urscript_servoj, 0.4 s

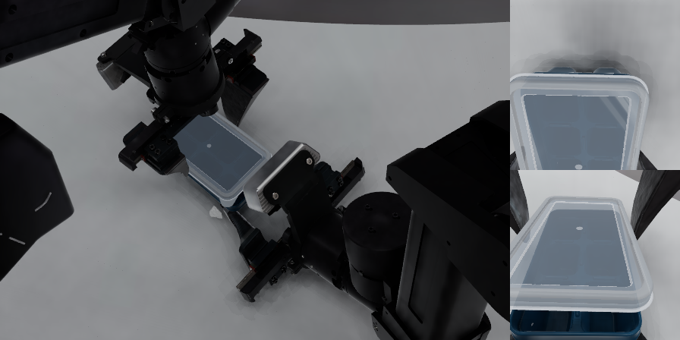R joints 36 144 42 82 -15 -8, 347 0 8, 58 74 -34, 79 -61 1, 54. L joints -30 138 109 -60 7 -83, 379 43 49, -10 -11 -99, 79 -62 -1, 68. Camera 72 -24 684, 41 3 -91, 7 -100 0
servoj([0.6304, 2.5048, 0.7281, 1.4299, -0.2629, -0.1427]) # right
rq_move(99) # right
servoj([-0.5275, 2.4097, 1.8975, -1.0411, 0.1203, -1.4471]) # left
rq_move(58) # left

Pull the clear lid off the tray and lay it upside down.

servoj([0.6284, 2.5034, 0.7207, 1.4303, -0.2735, -0.1392]) # right
rq_move(0) # right
servoj([-0.5403, 2.3539, 1.9379, -1.1077, 0.0809, -1.4548]) # left
rq_move(97) # left
